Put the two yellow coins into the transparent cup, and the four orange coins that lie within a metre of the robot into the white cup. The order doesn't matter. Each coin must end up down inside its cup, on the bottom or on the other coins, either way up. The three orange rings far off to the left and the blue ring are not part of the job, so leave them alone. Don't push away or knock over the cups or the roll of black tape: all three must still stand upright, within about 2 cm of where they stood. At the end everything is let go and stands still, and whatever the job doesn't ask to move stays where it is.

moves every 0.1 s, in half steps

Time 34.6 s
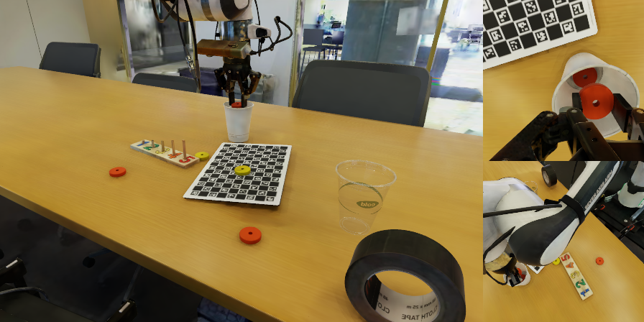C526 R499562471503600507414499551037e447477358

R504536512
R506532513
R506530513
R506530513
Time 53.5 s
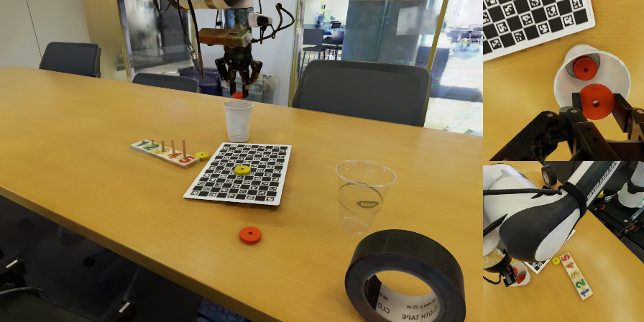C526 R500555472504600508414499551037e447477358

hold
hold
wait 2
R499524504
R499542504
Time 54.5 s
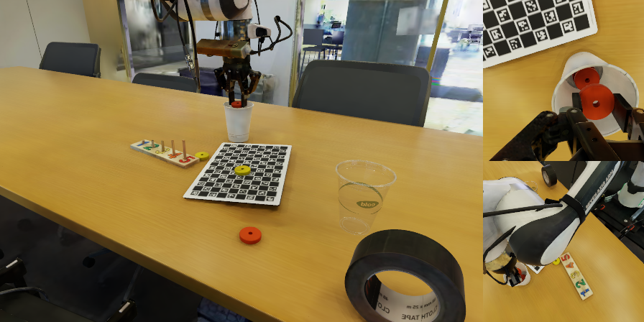C526 R499562471503600507414499551037e447477358

R505538510
R505532510
R507530511
R506528513
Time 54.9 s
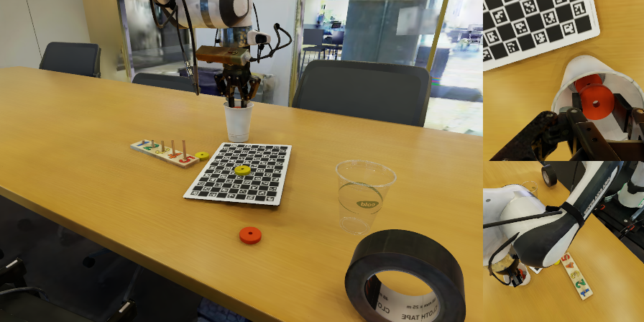C526 R499565471503600507414499551037e447477358

R506530513
R506528513
R506524513
R506518513
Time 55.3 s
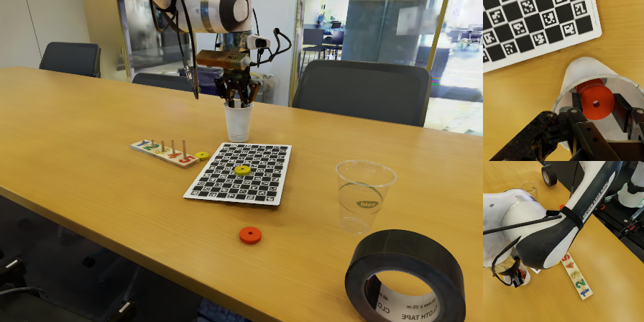C526 R499568471503600507414499551037e447478358

R506512513
R506510513
R506510513
R505510510
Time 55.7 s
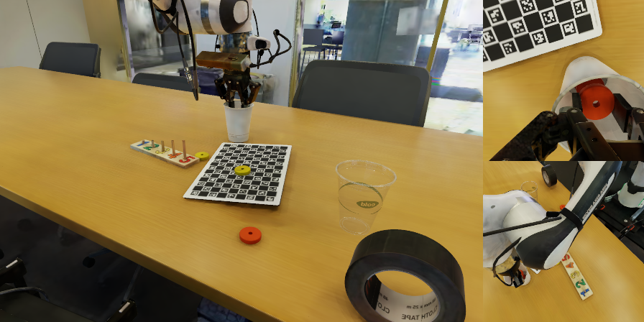C526 R499568471504600508414499551037e447479358

R505508510
R504504508
R504500508
R502498505
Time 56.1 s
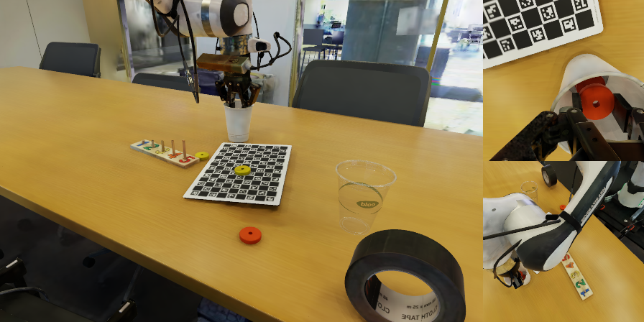C526 R500569472504600509414499551037e447480359

hold
hold
hold
R499500496
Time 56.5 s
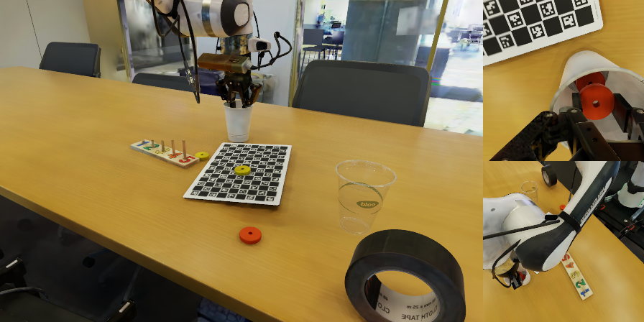C526 R500569473504600509414499551037e447481359

R498500495
R498500495
R498500495
R498500495
R499500496
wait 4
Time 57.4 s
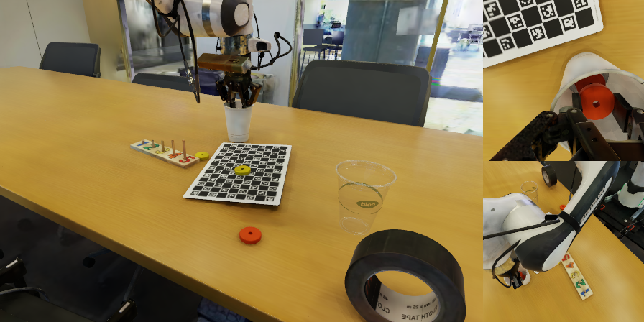C526 R500569473504600509414499551037e448481359

R500494500500500500514
R500492500500500500507
R498468499500500500507
R500442500
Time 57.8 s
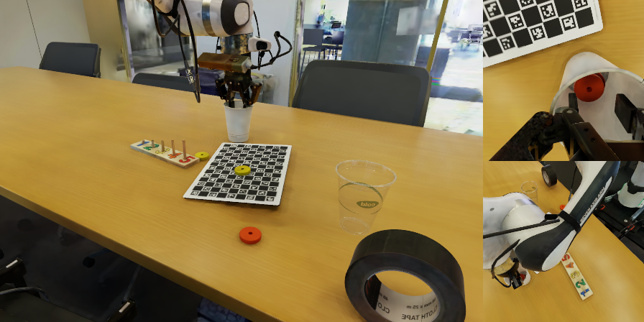C526 R500569473504600509414499551044e448481359

R499408497
R499384497
R498406495
R498440495
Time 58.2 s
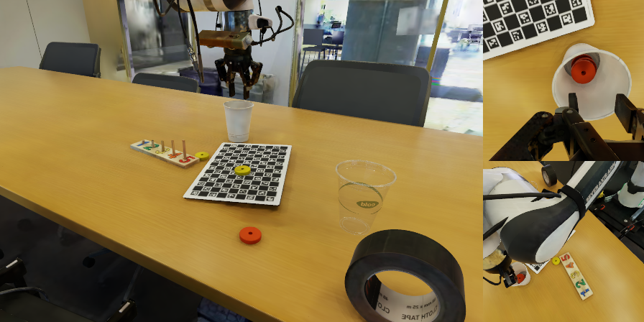C526 R500554473504600509414499551044e447477358

R499478496
hold
R499504497
hold
hold
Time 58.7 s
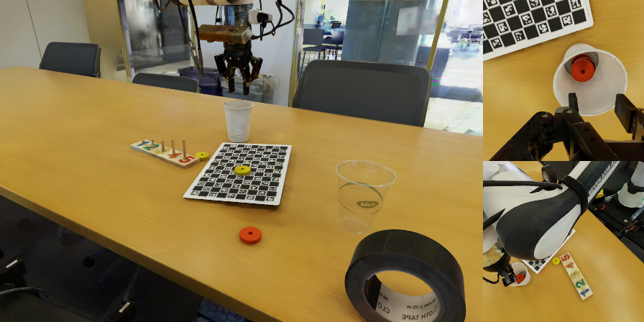C526 R500553472504600508414499551044e447476357

hold
hold
hold
hold
R501492490501500498540
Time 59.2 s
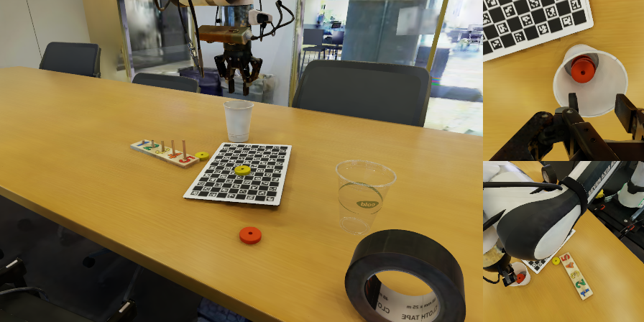C526 R500553472504600508414499551045e447476357

R502486477500500500540
R503490448500502500540
R504492421497504501533
R504496408497504501524
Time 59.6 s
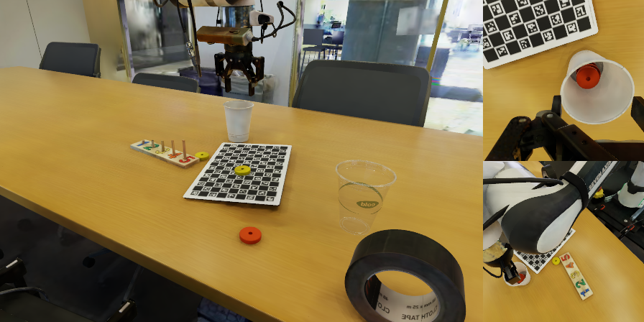C526 R500554468503600508415499552077e447471354

R501502394497504501515
R498508389497504501506
R496514384496504501500
R497516380
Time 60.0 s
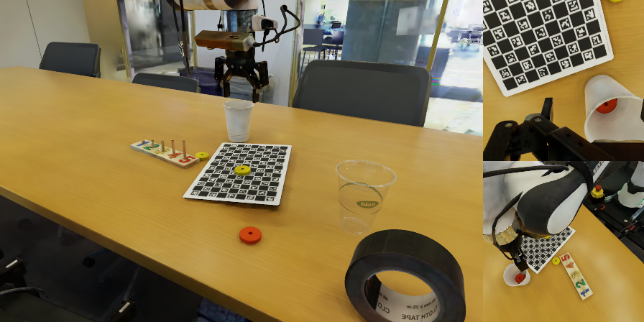C526 R501556455502600505417499555088e446460348

R497518380497504501500
R499518381
R500520384497502501500
R502522384497502501500
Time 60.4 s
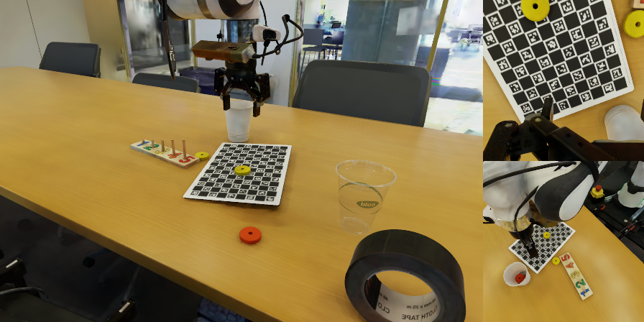C526 R501561440502600503419500558088e444452341

R501522388
R501526392499502502500
R502530397
R502530403499502502500
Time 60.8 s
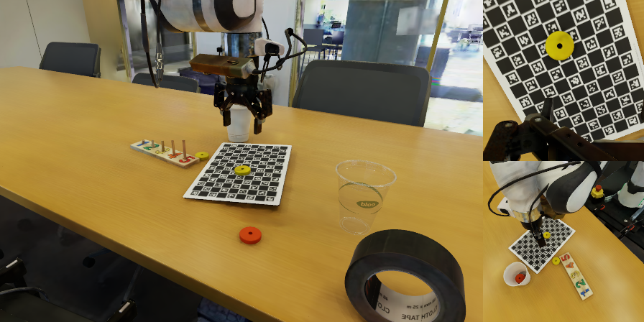C526 R501567428501600500420501560088e444448336

R503538412
R503540425502502501500
R503530444
R502528458
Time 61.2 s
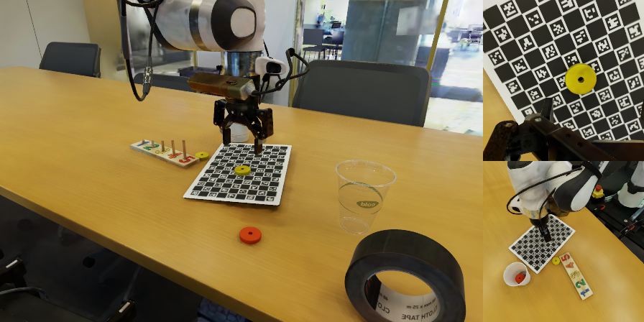C526 R501575416500600498422501562088e444446334

R504524470
R504522476
R506514483
R508512488
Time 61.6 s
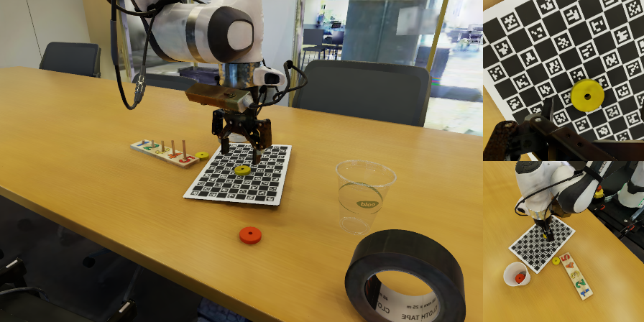C526 R501580413501600499422501562088e444446334

R510512495
R511514498
R513518498
R513520500
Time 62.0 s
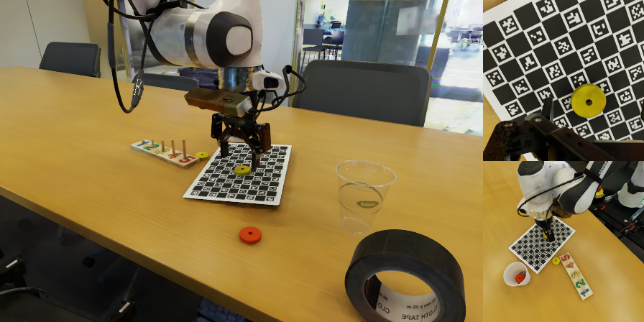C526 R500582412501600499422501562088e444447334

R513522500
R515516501
R515510501
R515504501
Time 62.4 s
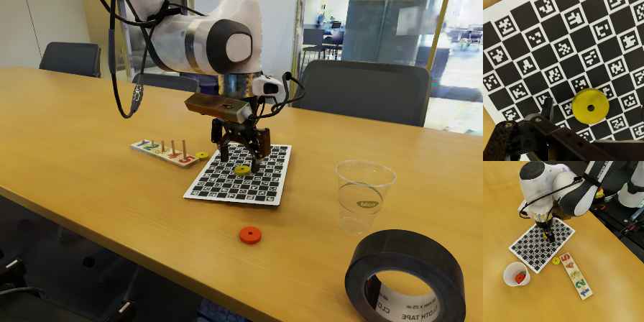C526 R500584412501600499422501562088e445448335

R514500503
R514498503
R513500500
R509500499
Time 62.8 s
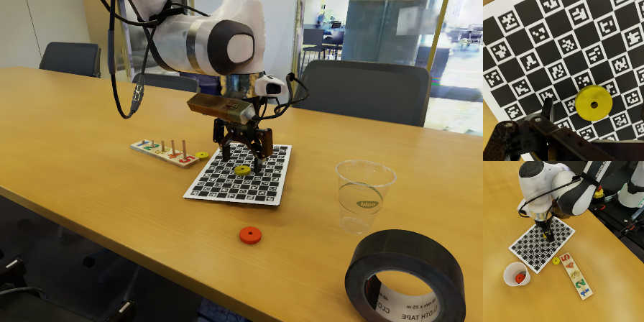C526 R502584412500600500421500562088e445448335

R504500501
hold
hold
hold
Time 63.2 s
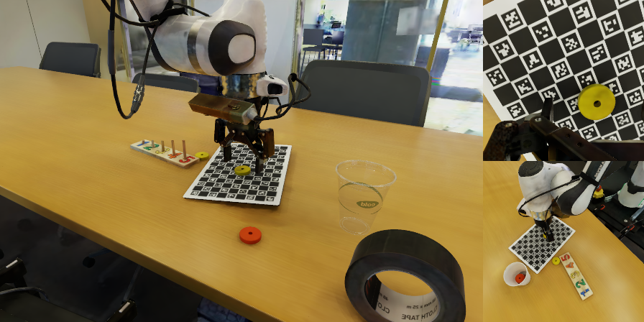C526 R502584412500600501421500561088e445448335

R499500502497500501460
R499500502497500501460
R499500502497500501460
R499500502497500501460
